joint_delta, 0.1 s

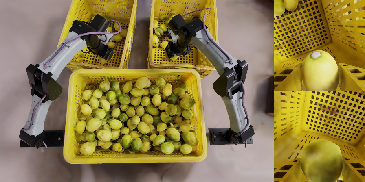R joints 31 147 139 -80 -4 17, 421 -201 237, 0 8 -100, 25 -97 -8, 56. L joints -34 146 139 -75 7 -5, 423 164 247, 5 -18 -98, -48 -87 13, 51. Camera 43 10 1070, 22 -1 -98, -1 -100 1

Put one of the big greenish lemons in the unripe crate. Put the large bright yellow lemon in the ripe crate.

R499505503517480495494 L505520511506508494494
